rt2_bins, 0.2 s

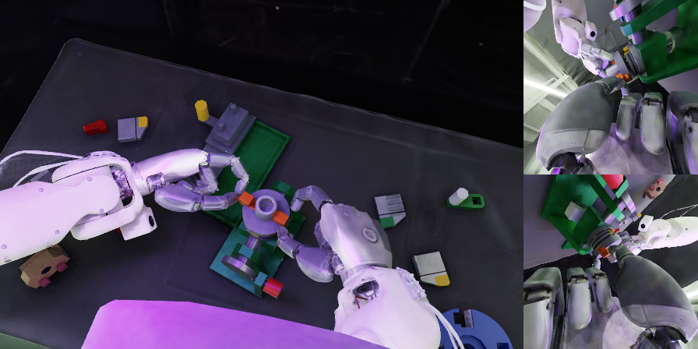R 387 9 171, 21 69 -70, -95 30 1, 30, tips -45 -74 199, -41 -110 199, -21 -75 99, -2 -79 92, 15 -87 82. L 410 89 170, -19 -95 -25, 96 -13 -24, 0, tips -37 93 188, -38 98 189, -20 75 102, 0 77 96, 19 83 84. Camera 187 3 796, 38 9 -92, 24 -97 0

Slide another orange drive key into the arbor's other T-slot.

0 128 128 128 128 128 128 170 128 128 128 128 128 128 128 128 128 128 128 128 128 128 128 128 126 128 128 128 128 255 128 128 128 128 128 128 128 128 128 128 128 128 128 128 128
